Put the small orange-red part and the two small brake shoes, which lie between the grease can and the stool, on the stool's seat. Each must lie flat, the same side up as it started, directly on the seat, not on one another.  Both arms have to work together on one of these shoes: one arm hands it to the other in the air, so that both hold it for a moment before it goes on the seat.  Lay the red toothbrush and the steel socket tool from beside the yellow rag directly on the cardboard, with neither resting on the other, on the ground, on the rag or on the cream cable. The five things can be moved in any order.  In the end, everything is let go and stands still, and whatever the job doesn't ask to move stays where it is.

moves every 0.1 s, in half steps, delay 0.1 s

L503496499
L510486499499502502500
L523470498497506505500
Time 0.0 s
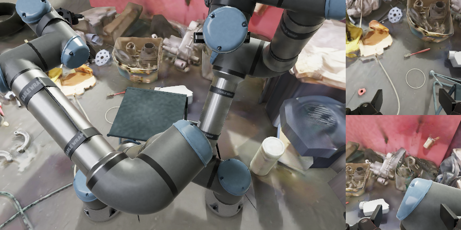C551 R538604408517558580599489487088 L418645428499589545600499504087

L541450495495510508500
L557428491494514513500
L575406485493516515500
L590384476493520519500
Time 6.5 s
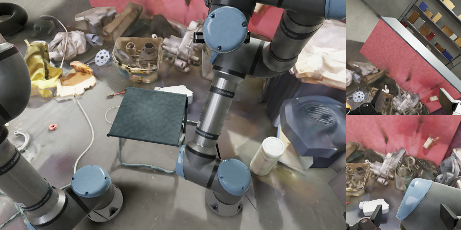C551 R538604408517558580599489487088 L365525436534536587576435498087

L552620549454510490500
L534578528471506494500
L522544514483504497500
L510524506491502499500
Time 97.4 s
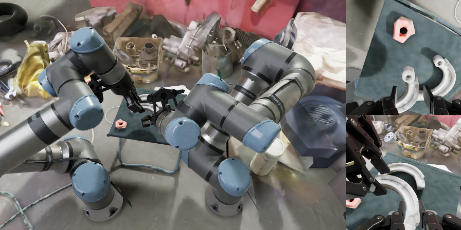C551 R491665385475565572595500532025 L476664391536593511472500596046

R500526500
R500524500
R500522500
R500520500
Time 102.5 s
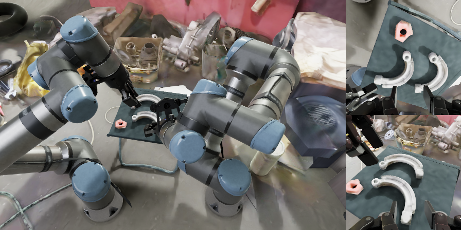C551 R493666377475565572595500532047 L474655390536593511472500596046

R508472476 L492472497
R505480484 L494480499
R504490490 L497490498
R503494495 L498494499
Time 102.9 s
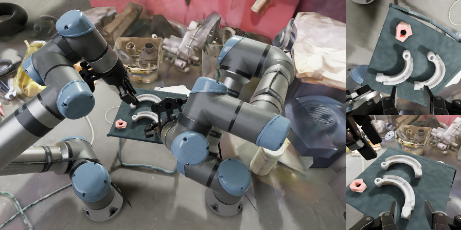C551 R494663374475565572595500532047 L473652390536593511472500596046

hold
hold
hold
hold
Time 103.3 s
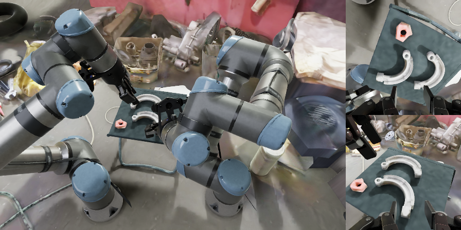C551 R494662374475565572595500532047 L473651390536593511472500596046

hold
hold
hold
hold
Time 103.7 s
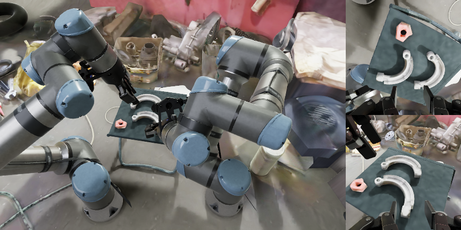C551 R494662374475565572595500532047 L473651390536593511472500596046

hold
hold
hold
hold
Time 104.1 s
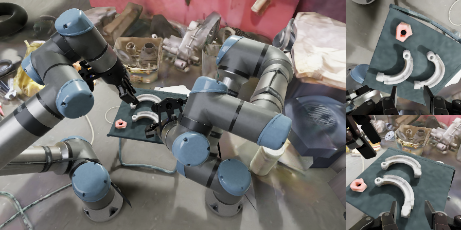C551 R494662374475565572595500532047 L473651390536593511472500596046

hold
hold
hold
hold
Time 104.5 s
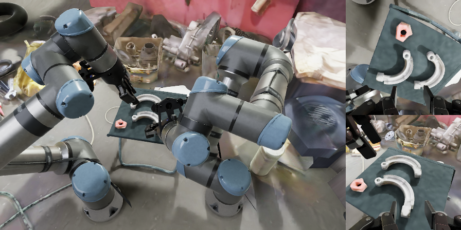C551 R494662374475565572595500532047 L473651390536593511472500596046

done
